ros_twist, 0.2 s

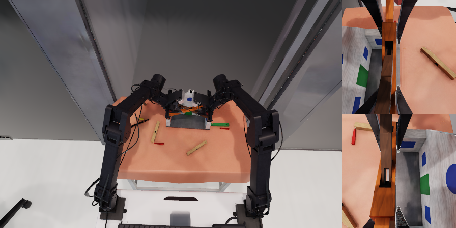R 424 -88 143, 3 58 -82, 100 -5 1, 16. L 429 8 147, -5 -76 -65, -100 6 1, 16. Camera -172 36 991, 57 2 -82, 3 -100 0

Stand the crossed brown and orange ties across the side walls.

right_twist: {linear: {x: -0.002, y: 0.002, z: -0.006}, angular: {x: 0.00, y: 0.00, z: 0.00}}
right_gripper: {position: 0.000}
left_twist: {linear: {x: 0.000, y: -0.002, z: -0.008}, angular: {x: 0.00, y: 0.01, z: 0.00}}
left_gripper: {position: 0.000}
